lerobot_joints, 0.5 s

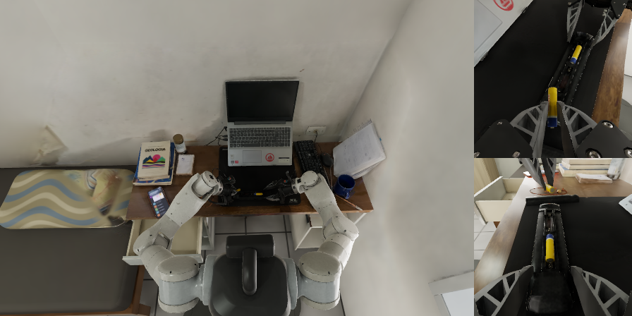R joints -43 -54 32 -47 30 -13 71, 476 -129 18, 3 85 -53, 100 -4 -1, 47. L joints 52 -55 -44 -92 -12 49 -47, 473 36 68, 25 -56 -79, -92 -39 -2, 10. Camera -123 35 1239, 56 -1 -83, -2 -100 0
{"right_j1.pos": -42.9, "right_j2.pos": -53.8, "right_j3.pos": 32.1, "right_j4.pos": -47.5, "right_j5.pos": 29.7, "right_j6.pos": -13.5, "right_j7.pos": 70.6, "right_grip.pos": 57, "left_j1.pos": 52.2, "left_j2.pos": -55.0, "left_j3.pos": -43.6, "left_j4.pos": -92.4, "left_j5.pos": -11.6, "left_j6.pos": 48.9, "left_j7.pos": -46.8, "left_grip.pos": 12}

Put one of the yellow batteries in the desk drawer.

{"right_j1.pos": -42.9, "right_j2.pos": -53.7, "right_j3.pos": 32.1, "right_j4.pos": -47.5, "right_j5.pos": 29.7, "right_j6.pos": -13.5, "right_j7.pos": 70.6, "right_grip.pos": 31, "left_j1.pos": 89.8, "left_j2.pos": -49.2, "left_j3.pos": -75.7, "left_j4.pos": -114.5, "left_j5.pos": -23.3, "left_j6.pos": 51.5, "left_j7.pos": -20.7, "left_grip.pos": 0}
